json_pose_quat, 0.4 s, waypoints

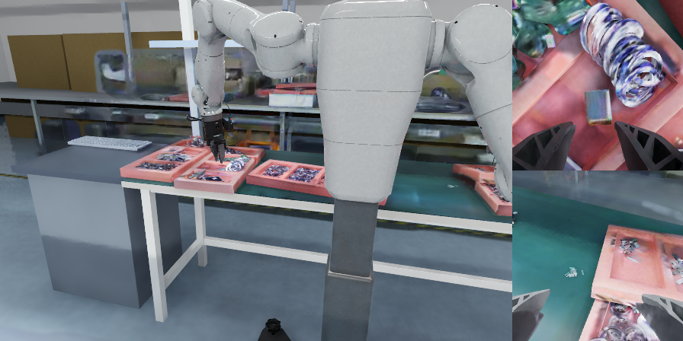R 356 -418 166, 74 28 -61, 36 -93 0, 79. L 354 522 64, 10 -8 -99, -68 -73 -1, 34. Camera -859 0 464, 91 28 -32, 29 -96 0
{"right": {"position": [0.356, -0.418, 0.166], "rotation": [0.079, -0.882, -0.163, -0.435], "gripper": 0.079}, "left": {"position": [0.354, 0.522, 0.064], "rotation": [0.018, 0.928, -0.367, 0.062], "gripper": 0.034}}

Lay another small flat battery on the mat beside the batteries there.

{"left": {"position": [0.352, 0.521, 0.062], "rotation": [0.025, 0.943, -0.325, 0.065], "gripper": 0.035}}
